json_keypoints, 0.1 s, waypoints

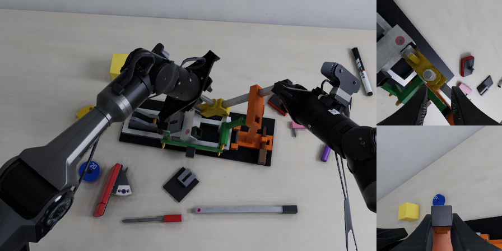R 407 -161 240, 72 46 -52, -3 -73 -68, 17. L 416 1 186, 32 -38 -87, 67 -56 50, 25. Camera -1 -14 951, 40 4 -91, 10 -99 0
{"right": {"points": [320.1, -215.8, 302.5, 407.4, -147.6, 252.9, 406.4, -174.5, 227.7]}, "left": {"points": [377.6, 47.1, 290.2, 431.2, -11.3, 197.4, 401.4, 13.5, 175.3]}}

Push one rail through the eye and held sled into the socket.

{"right": {"points": [319.6, -223.5, 302.6, 408.3, -161.6, 249.5, 407.4, -175.7, 235.3]}, "left": {"points": [378.0, 47.6, 290.6, 432.1, -11.0, 198.1, 401.6, 14.5, 175.4]}}
